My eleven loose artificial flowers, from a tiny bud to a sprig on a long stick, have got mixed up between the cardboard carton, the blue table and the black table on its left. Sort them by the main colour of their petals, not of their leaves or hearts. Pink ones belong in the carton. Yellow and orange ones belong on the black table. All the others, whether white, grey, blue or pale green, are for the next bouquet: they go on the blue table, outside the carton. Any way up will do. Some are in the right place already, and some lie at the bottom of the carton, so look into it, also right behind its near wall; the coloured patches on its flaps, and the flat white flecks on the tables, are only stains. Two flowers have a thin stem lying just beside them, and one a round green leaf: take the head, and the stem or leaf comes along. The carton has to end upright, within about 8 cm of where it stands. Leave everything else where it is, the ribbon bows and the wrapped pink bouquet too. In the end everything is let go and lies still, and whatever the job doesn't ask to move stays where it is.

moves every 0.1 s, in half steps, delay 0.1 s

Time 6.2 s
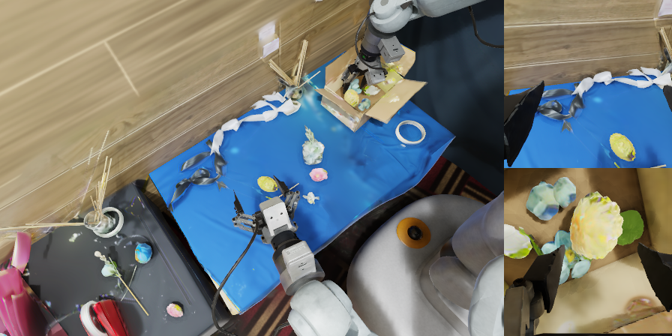C563 R574708421485599499405485472060e651578399 L490653325463528589592503538093e572654184

R505550491497504506500
R498536496
R499530501
R499516501500502500460
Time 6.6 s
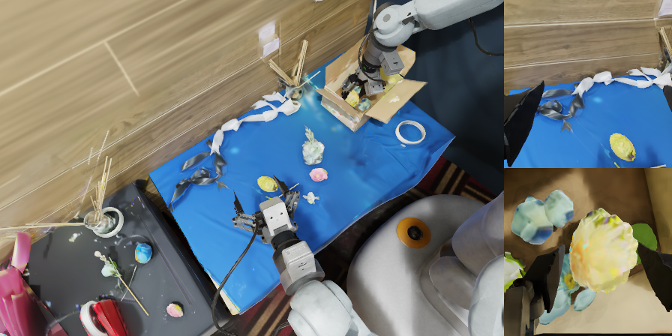C563 R574716420482598498405483474060e652582401 L490653325463528589592503538093e572654184

R501506501500502500460
R500500503500500500460
R500500503500500500467
R500500503500500500467
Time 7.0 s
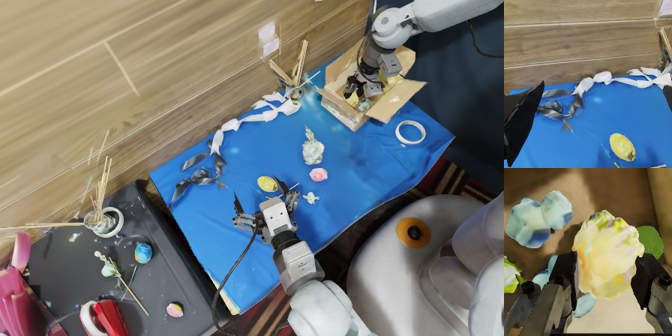C563 R574717420482598498405483474034e651583401 L490653325463528589592503538093e572654184

R500500500500500500467
R506468500
R510436498
R511404502
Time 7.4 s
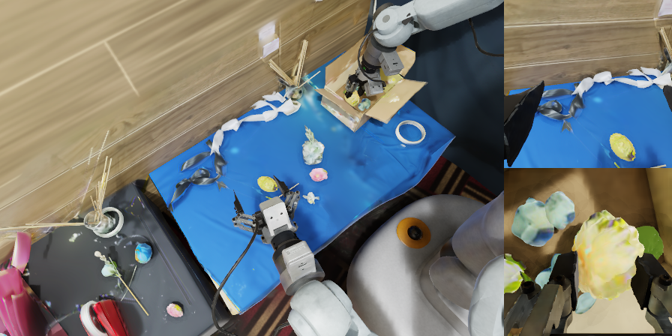C563 R575711420483599498405483474034e654580400 L490653325463528589592503538093e572654184

R513392498
R510400498
R508414497
R506454497
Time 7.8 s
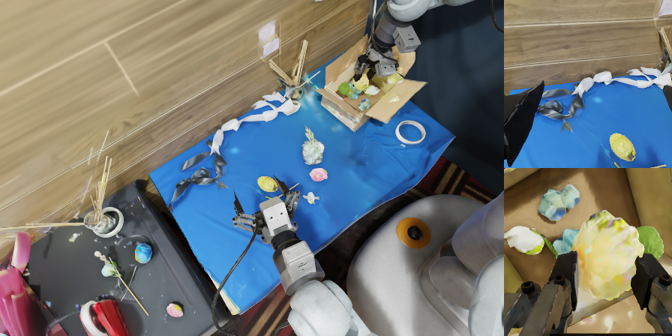C563 R578692420483599498405483474034e661570398 L490653325463528589592503538093e572654184

R501484499
hold
hold
hold
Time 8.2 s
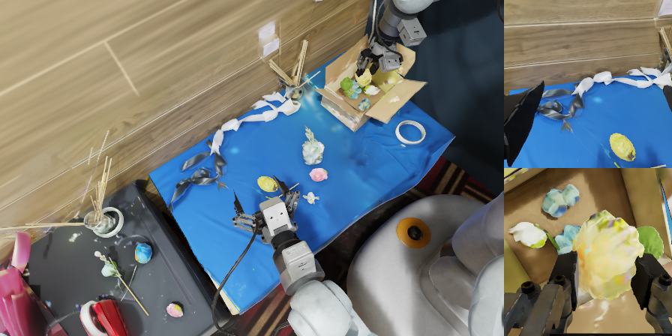C563 R578690420482598498405482474034e663567396 L490653325463528589592503538093e572654184

hold
R498476479500502500490
R496452458500504500490
R488436431501506501490
R487436414500508500490
R489450413500506500490
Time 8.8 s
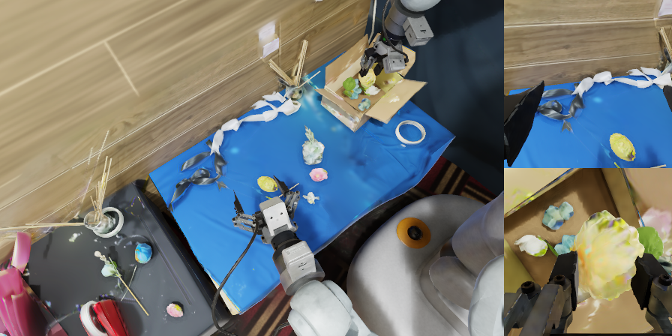C563 R577680408483598499403483480034e665561394 L490653325463528589592503538093e572654184

R489460424501504501490
R492468430500504500490
R491480428501506499490
R489490427501506499490
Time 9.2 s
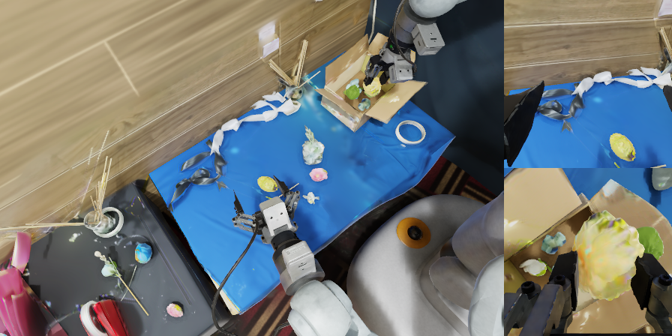C563 R575674395482598501403483486034e665556390 L490653325463528589592503538093e572654184

R492496424500504500490
R492514432500504500490
R492532435500504500490
R495542438499504499490
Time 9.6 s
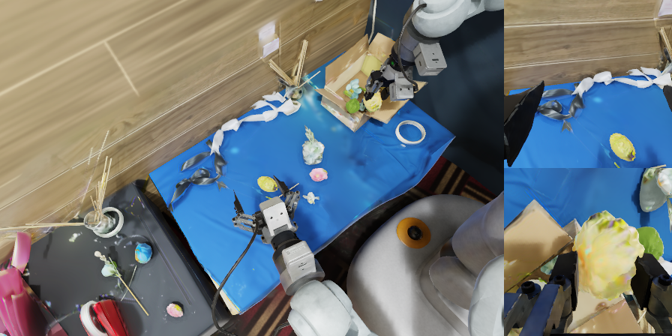C563 R573676381482598502402483490034e660554389 L490653325463528589592503538093e572654184

R495548441499504499490
R494554445500504500490
R497556445500504500490
R497556445499504499490
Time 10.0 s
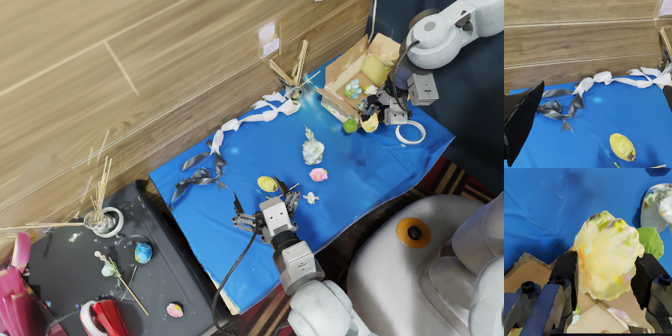C563 R572687371482598503402482494034e652558390 L490653325463528589592503538093e572654184

R495556446499504499490
R496556449e455546513
R497560451500502500490e457552514
R494564453499504501490
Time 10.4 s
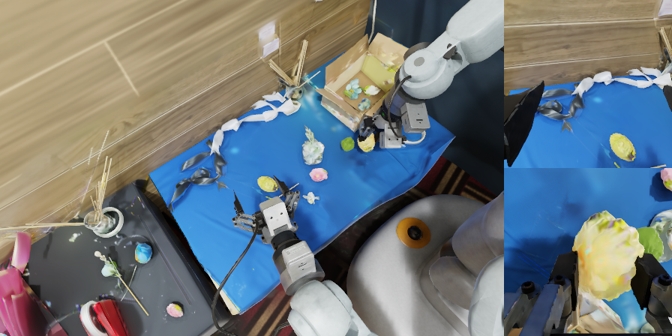C563 R571698362482598503402483497034e643565392 L490653325463528589592503538093e572654184

R497560456
R499536475499502499490
R498532484
R494532492
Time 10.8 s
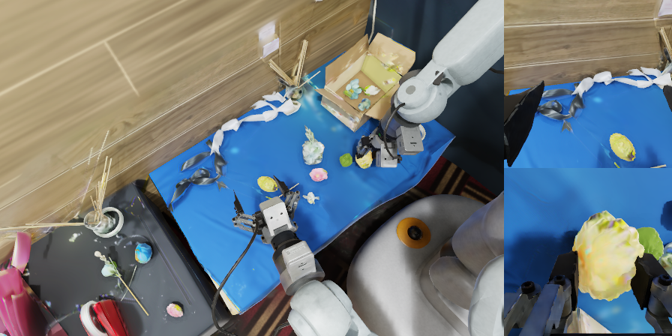C563 R570707356483598503402483499034e636573393 L490653325463528589592503538093e572654184

R498536490
R498528493
R498522496
R497514497
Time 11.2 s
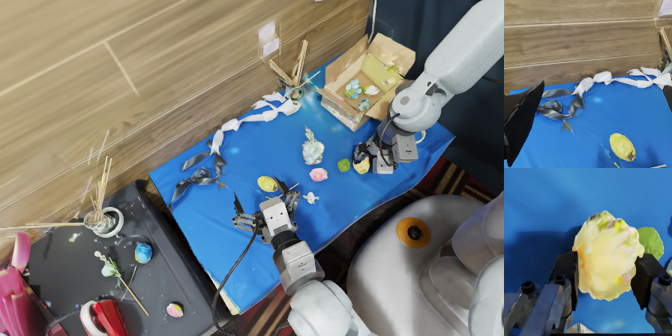C563 R570713354483598502401483499034e633577394 L490653325463528589592503538093e572654184

R497514500
R496514502
R499516501
R497516503e500522506
